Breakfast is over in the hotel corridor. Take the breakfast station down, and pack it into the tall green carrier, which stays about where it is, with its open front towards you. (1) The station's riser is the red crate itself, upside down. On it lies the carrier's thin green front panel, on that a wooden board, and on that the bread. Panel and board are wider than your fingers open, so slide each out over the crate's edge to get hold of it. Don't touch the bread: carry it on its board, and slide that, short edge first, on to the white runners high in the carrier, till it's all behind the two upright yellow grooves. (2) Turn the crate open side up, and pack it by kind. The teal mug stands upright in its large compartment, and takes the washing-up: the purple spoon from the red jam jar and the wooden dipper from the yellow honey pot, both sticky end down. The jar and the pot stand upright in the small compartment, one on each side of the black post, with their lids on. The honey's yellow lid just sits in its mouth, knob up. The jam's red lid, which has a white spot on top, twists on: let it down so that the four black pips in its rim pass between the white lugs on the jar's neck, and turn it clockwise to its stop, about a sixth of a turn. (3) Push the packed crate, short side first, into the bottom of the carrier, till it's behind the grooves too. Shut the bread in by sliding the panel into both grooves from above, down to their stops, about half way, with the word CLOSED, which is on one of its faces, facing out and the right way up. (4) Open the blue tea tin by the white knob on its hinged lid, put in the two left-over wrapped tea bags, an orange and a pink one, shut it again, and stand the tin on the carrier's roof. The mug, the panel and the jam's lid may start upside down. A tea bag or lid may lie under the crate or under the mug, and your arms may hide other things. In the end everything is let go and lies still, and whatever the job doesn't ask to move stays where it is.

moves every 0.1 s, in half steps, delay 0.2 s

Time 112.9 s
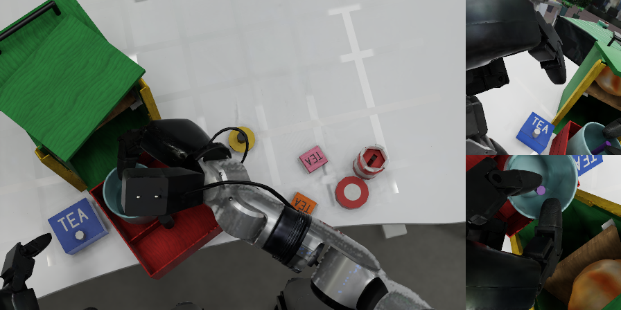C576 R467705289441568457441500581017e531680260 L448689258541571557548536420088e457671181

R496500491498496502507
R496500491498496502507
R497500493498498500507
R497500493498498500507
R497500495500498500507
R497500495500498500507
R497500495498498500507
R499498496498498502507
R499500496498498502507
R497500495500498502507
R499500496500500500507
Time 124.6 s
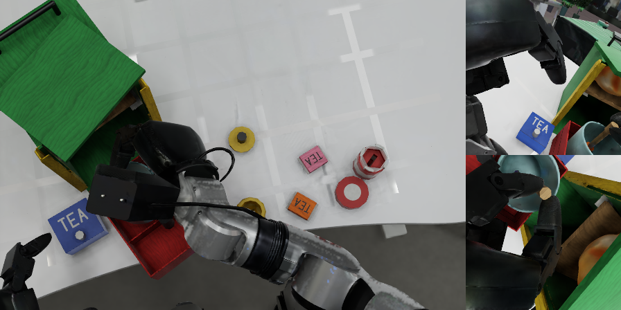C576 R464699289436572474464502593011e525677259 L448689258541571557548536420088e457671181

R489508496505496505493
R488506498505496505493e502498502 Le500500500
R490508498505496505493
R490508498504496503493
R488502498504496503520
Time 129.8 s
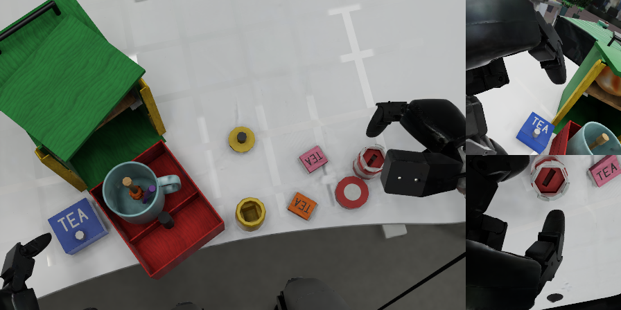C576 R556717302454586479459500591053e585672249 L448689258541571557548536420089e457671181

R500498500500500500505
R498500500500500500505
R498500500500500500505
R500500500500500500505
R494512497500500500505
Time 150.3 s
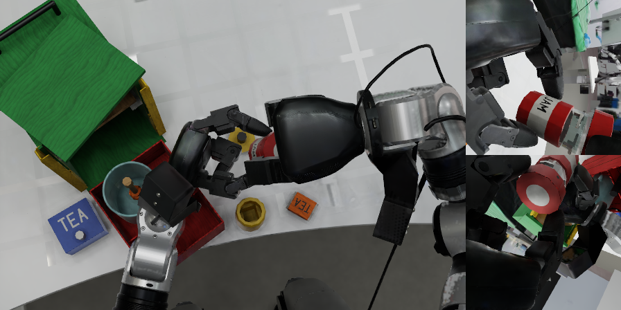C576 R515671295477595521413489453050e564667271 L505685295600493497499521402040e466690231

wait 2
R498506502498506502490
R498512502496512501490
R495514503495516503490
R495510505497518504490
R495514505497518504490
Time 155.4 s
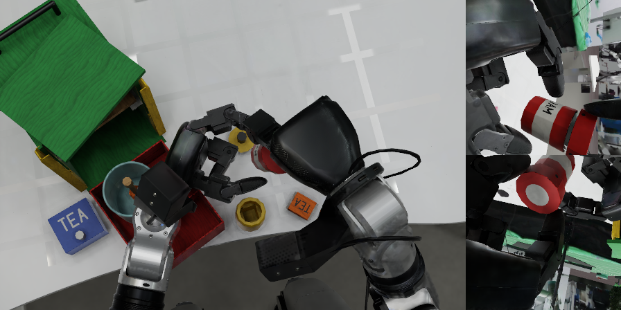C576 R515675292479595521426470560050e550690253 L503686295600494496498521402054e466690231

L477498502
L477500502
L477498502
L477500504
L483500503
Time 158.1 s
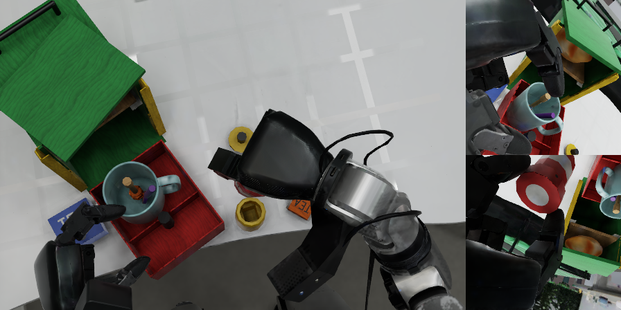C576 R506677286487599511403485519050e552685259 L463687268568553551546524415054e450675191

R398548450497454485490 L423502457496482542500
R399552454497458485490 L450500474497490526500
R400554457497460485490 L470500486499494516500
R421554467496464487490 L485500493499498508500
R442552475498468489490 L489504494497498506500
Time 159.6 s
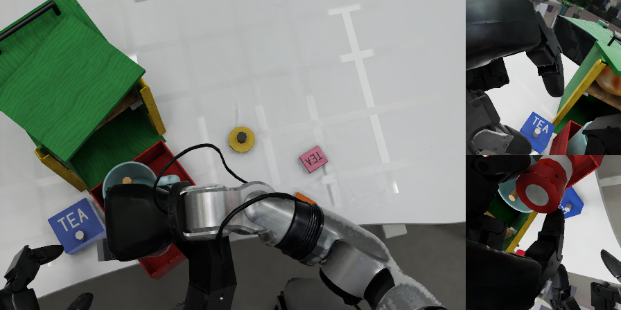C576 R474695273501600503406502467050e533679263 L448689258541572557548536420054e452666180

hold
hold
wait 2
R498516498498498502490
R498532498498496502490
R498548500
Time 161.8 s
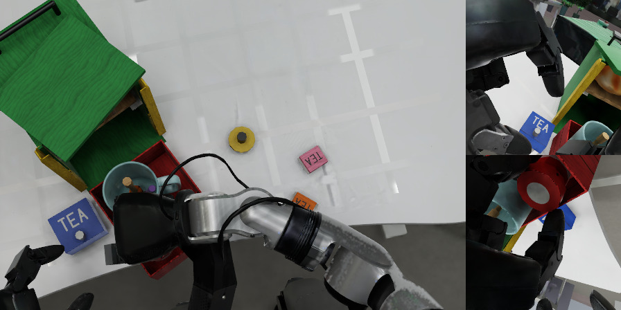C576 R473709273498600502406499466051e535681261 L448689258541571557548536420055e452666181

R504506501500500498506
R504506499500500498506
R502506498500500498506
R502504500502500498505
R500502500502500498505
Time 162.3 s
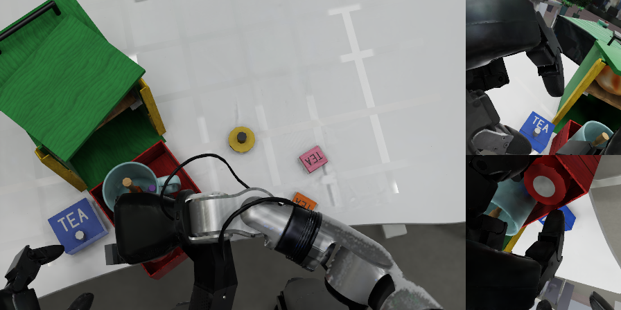C576 R473709273498600502406499466053e535681261 L448689258541571557548536420055e452666181

R500500500500500500505
R500498500500500500505
R500498500500500500505
R500474500500500500505
R500448500500500500505
R513430519488522510500
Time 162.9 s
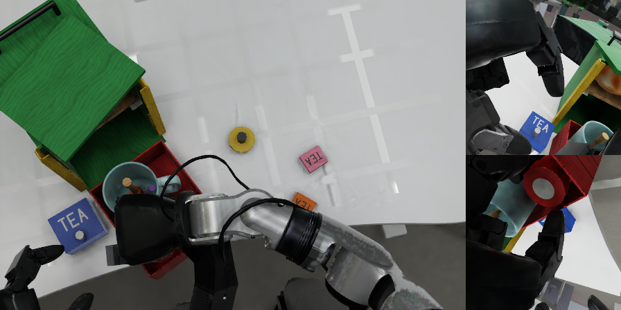C576 R474709273500600503406501465054e535682261 L448689258541571557548536420055e452666181

R527426538478544518500
R548452566471562525495
R561476587473570525495
R571504599473572525488
R572516601473572525490
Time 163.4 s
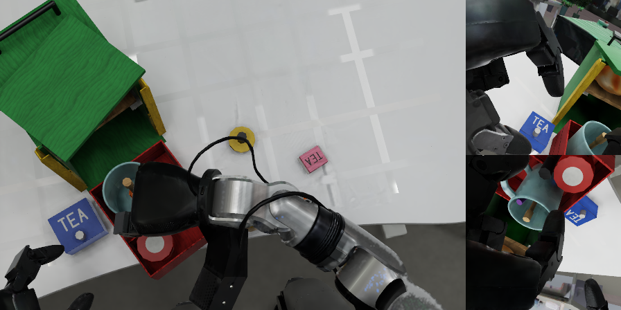C576 R480700279491599493401491491054e540684260 L448689258541571557548536420055e452666181

R574530602472572521486
R574540602468572518490
R573552597465570514492
R572558593461570511500
R566570582460570507500
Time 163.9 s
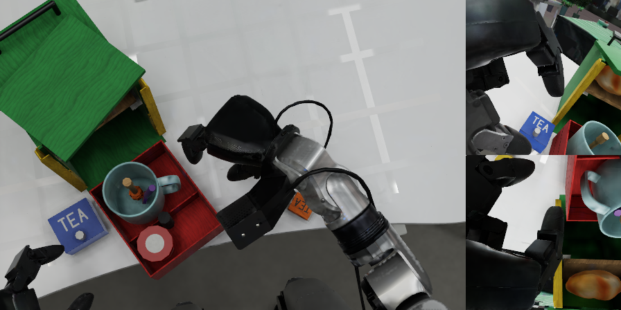C576 R497706299470594483414481547040e547688257 L448689258541571557548536420055e452666181

R557574576461570503500
R533572549467560500500
R515566527474550497500
R504542511486528497500
R503518507497512495500
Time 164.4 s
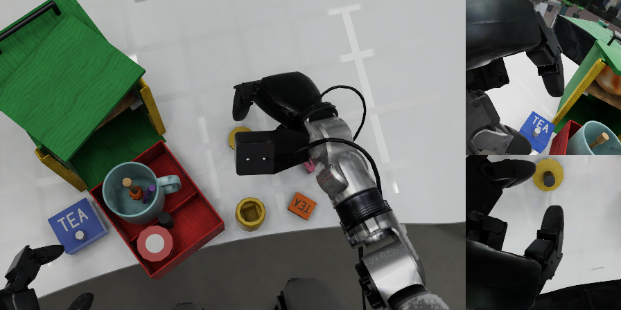C576 R507721312456587477448496585038e545685260 L448689258541571557548536420055e452666181

R501500504
R499496506
R497496504
R498496502
R496496501
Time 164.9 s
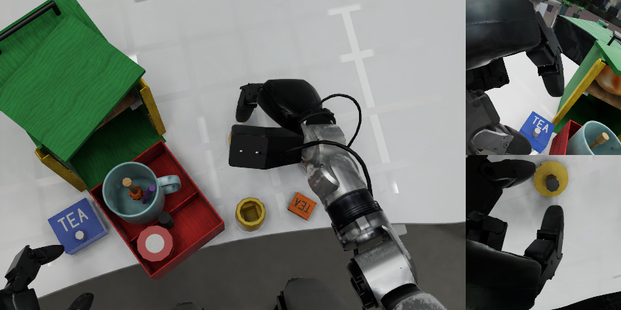C576 R508725313454586477457501590038e543685260 L448689258541571557548536420055e452666181

R496496501
hold
hold
hold
hold
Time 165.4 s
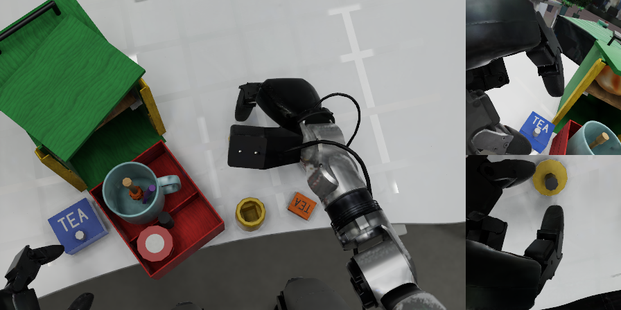C576 R507724313455586478456500590038e543685260 L448689258541571557548536420055e452666181

hold
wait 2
R496508499
R492516499
R493520497
R491520494
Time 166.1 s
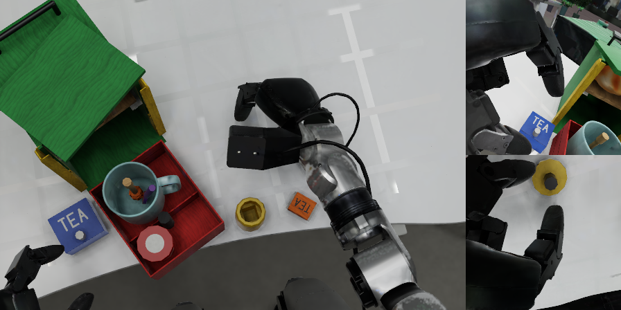C576 R507725313455587478456500590038e543684260 L448689258541571557548536420055e452666181

R494516497
R494514497
R493514495
R493516495
R494512497
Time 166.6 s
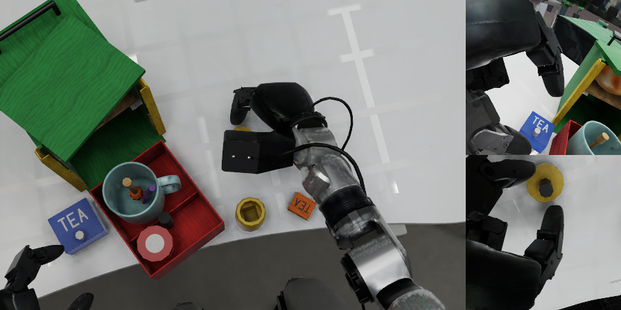C576 R506728312456587478456500590038e541683262 L448689258541571557548536420055e452666181

R498506498498502502464
R498502498498502502464
R500500500500502502475
R502502498498502500490
R500502498498502502490
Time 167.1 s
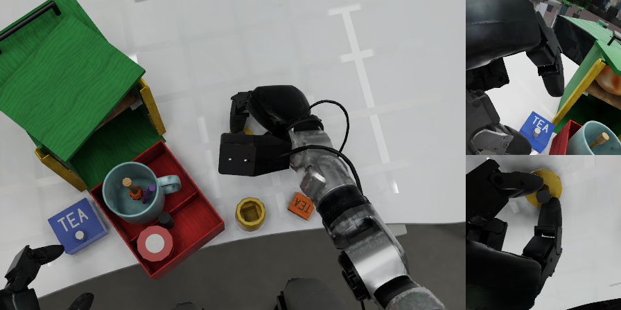C576 R505730312456587478456500590013e540682262 L448689258541571557548536420055e452666181

R502502498498502500490
hold
hold
hold
hold
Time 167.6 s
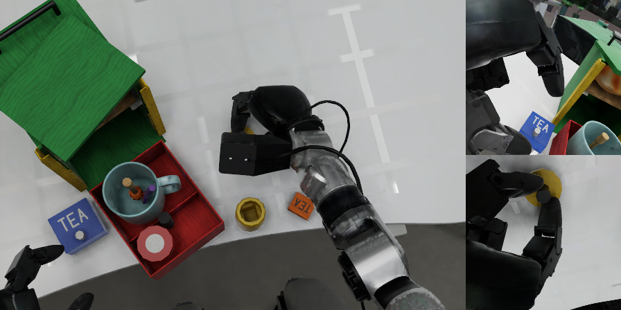C576 R505730312456587478456500590013e540683262 L448689258541571557548536420055e452666181

R500488498
R500476498
R501454494502492500490
R500436490504484501490
R501420462504470499490
R505414440507462497490
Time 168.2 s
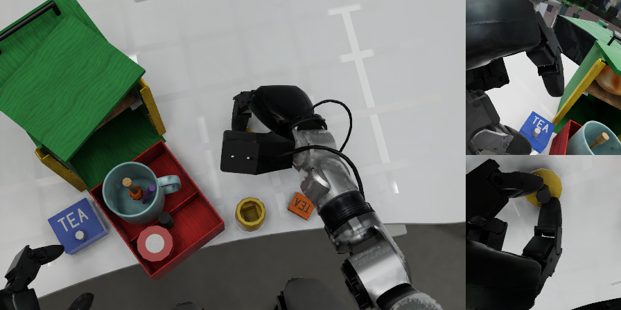C576 R505726310455586475455502589013e542685259 L448689258541571557548536420055e452666181

R507416420507454497490
R505420411506450499490
R507436401506446499490
R506448395504444501490
R504480417504450501490
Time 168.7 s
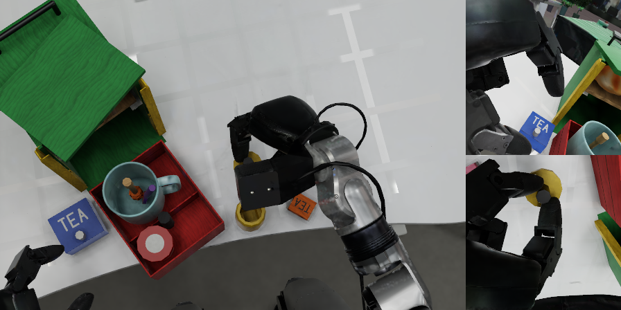C576 R507711296465587464431502572013e549691252 L448689258541571557548536420055e452666181

R501508441502458500490
R500518469500476500490
R499512484498488502490
R501504496
R501502496
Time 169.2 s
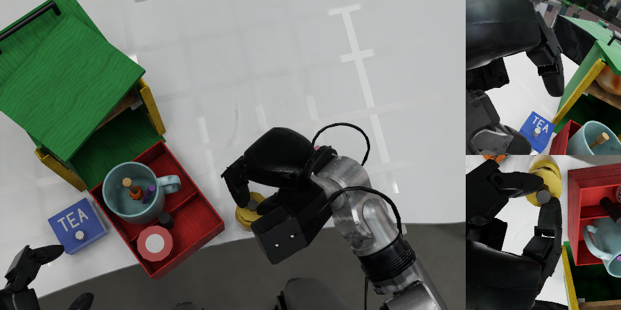C576 R508708284478588458413502549013e554692248 L448689258541571557548536420055e452666181

hold
hold
hold
hold
hold
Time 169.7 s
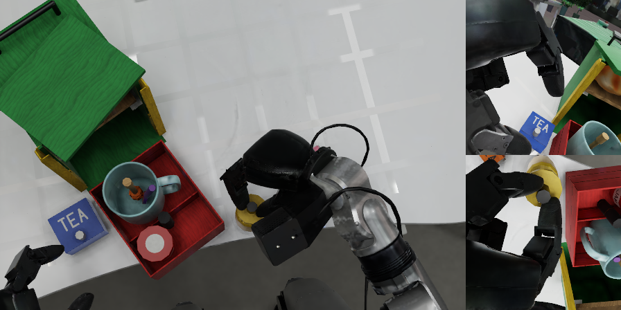C576 R508708283477587457412501548013e554692247 L448689258541571557548536420055e452666181

R500512502502500500490
R498520502
R498524502
R498522500502498498490
R498514500
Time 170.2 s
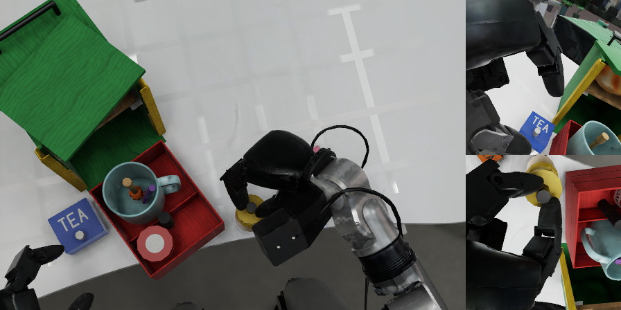C576 R508710283476587457412500548013e554692247 L448689258541572557548536420055e452666181

R500514500
R502516502
R502520500
R502518500
R500512500502500498516
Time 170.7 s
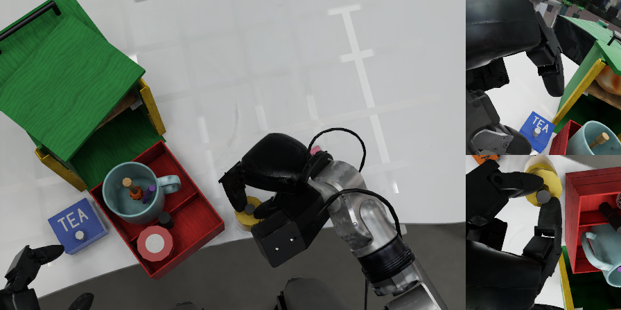C576 R508713283476587457412500548013e554693247 L448689258541572557548536420055e452666181

R500506500502500498516
R502502500500500498513
R502502500500500498509
R500502500500500498508
R500502500500500498507
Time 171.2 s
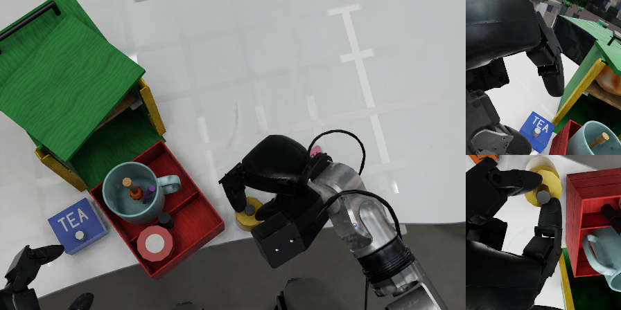C576 R508715283476587458412499548017e555693246 L448689258541572557548536420055e452666181

R502502500500500498506
R502502500500500498505
R500500500500500498505
R500500500500500498505
R500500500500500500505
R500500500500500500505
R503476505500500500505 L527506509497512506500
R506450511500500500505 L555514521496524511500
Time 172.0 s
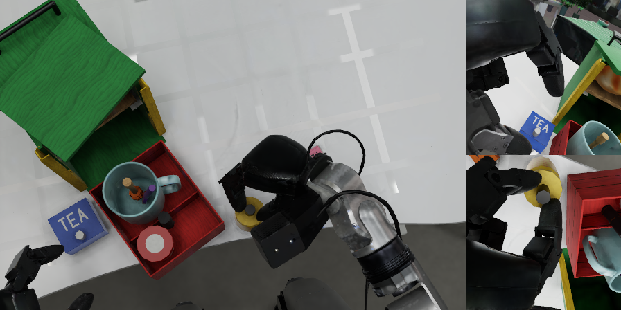C576 R508715283477588458412500548019e555693246 L448689258541572557548536420055e452666181

R537428497507514518505 L584518530494548521500
R565418480513528537505 L598518533493562525500
R593424459518536554505 L602518530490572529505
R600426454523534561505 L603518528490574529505
R607436449524534568505 L607520528491572535506
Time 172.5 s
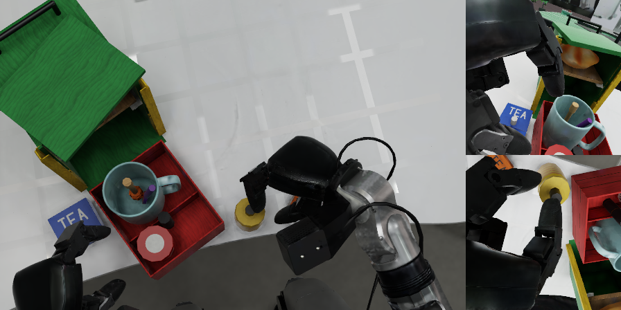C576 R516707280465586462418491556019e559693239 L462691264546578542518538409055e446666190

R609440450523536570505 L612524530493568539506
R616444455517542570505 L618534531489548545506
R624450460512546567505 L623540529489532547505
R626458479502558551505 L611556527489510549505
R625466493491568537505 L596570529488496551505
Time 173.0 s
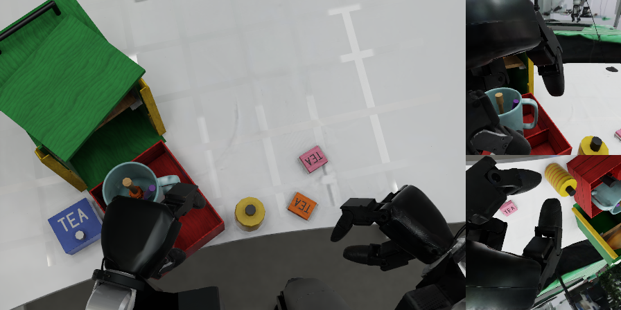C576 R538699267422561486450454574019e568689212 L487693273537591518462533413057e442673213

R599478523483570503505 L557582521490492541500
R573488544477568479505 L529578518494498531500
R546494566476564455505 L504550509499500518500
R534500576478562447505 L506516509502502509500
R541498563484554456505 L505496507506502503500
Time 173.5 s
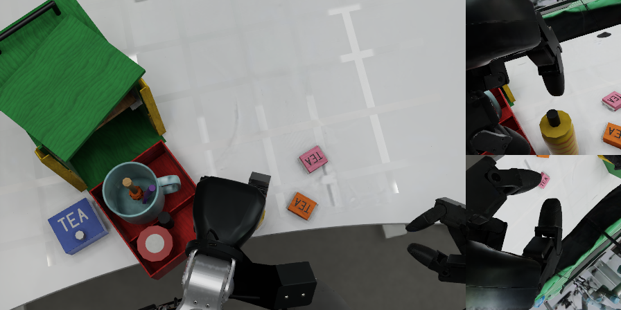C576 R557694269418553519493457590019e568684203 L503708278511599509454513412057e456684233

R549494544490544468505 L505492507
R541498520493528482505 L507490505
R523500506496514491505 L507490505
R511504498497506495505 L505492505
R507502497499502496505 L502496502
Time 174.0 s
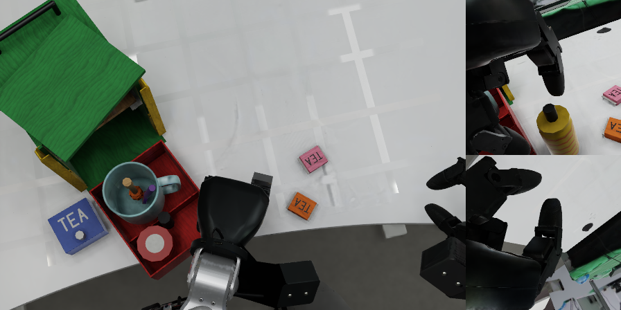C576 R563692280441573535512465593019e569687208 L503709278508599510453512412058e457684234

R505502497499502496505
R505500497501502496505
R505500497500502498505
R504500499500500498505
R502500498500500500505
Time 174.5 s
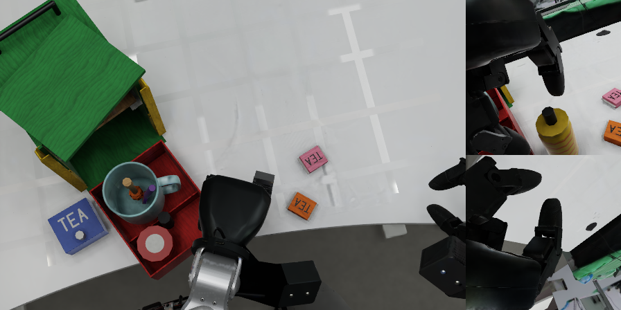C576 R563692280443574535513465593019e569687208 L504709279508599511453513413058e457684234

R502500498500500500505
R502502498500500500505
R502500500500500500505
R502500500500500500505
R500500500500502502505
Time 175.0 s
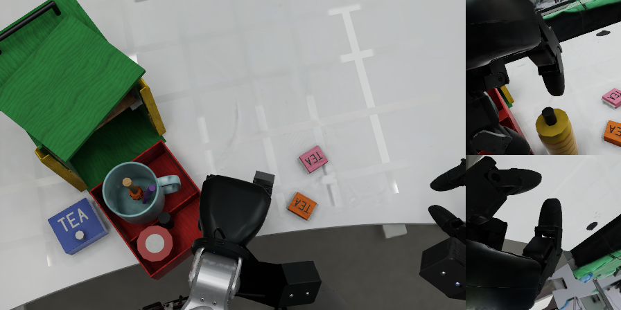C576 R564692280443574535512465593019e569687208 L504709279508599511453513413058e457684234

R500500500500500502505
R500500500500500502505
R498500500500500500505
R498500500500500500505
R498500500500500500505
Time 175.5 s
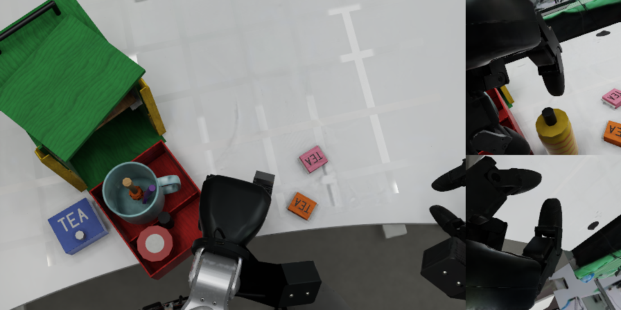C576 R564692280443574536513465593019e569687208 L504709279508599511453514413058e457684234

R498500500500500500505 L504514503
R498500500500500500505 L507526505
R498500500500500500505 L505530505
R500500500500500500505 L504530503
R500500500500500500505 L502528500
R500500500500500500505 L502526500
R500500500500500500505 L502522500
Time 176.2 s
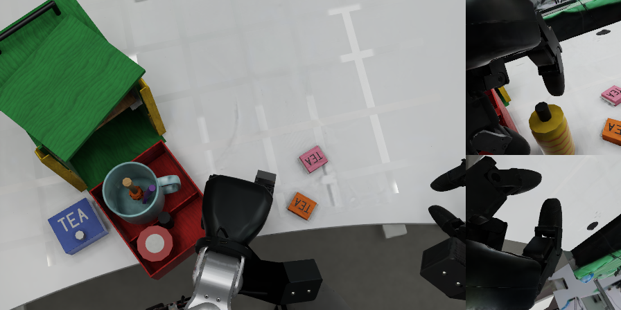C576 R564692280443574536513465593019e569687208 L504713280508599512453515413058e458686233

R500500500500500500505 L502516500
R500500500500500500505 L502516500
R500500500500500500505 L502518500
R500500500500500500505 L502518500
R500500500500500500505 L500514500496500497460
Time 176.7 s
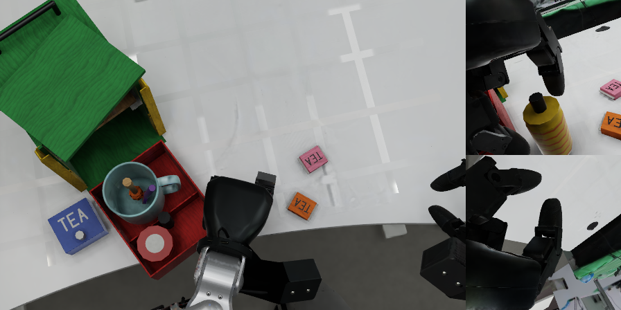C576 R564692280443574536513465593019e569687208 L505716280508599512453515413058e459687232

R500500500500500500505 L500508498496500497460
R500500500500500500505 L500504498496500497460
R500500500500500500505 L500504498496500499461
R500500500500500500505 L500506498496500499461
R500500500500500500505 L501506496498500500461
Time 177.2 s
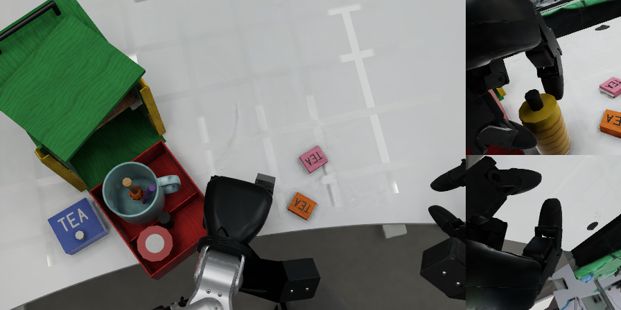C576 R564692280443574536513465593019e569687208 L505717280509599512453515413043e460687232

R500500500500500500505 L501504496
R500500500500500500505 L501504496
R500500500500500500505 L501504496
R500500500500500500505 L501504496
R500500500500500500505 L501504496
R500500500500500500505 L500504498
R500500500500500500505 L500504498
R500500500500500500505 L500504498
R500500500500500500505 L498504498
R500500500500500500505 L498504498
R500500500500500500505
R500500500500500500505 L498504498
R500500500500500500505 L498504498
R500500500500500500505 L500482498
R500500500500500500505 L500460498
R500500500500500500505 L508418500498504500490
